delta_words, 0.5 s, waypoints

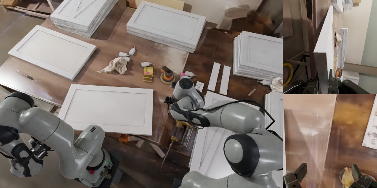R 227 1082 489, 3 99 11, 98 -1 -20, 88. L -512 1128 352, 51 21 84, 3 -97 22, 17. Camera 1203, 0 88 47, 100 0 0

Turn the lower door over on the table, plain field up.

R left 5 down 5 near 48 tipnear 9 ccw 5 tipleft 1 L right 3 down 51 near 5 tipaway 10 cw 1 tipright 2 close 16
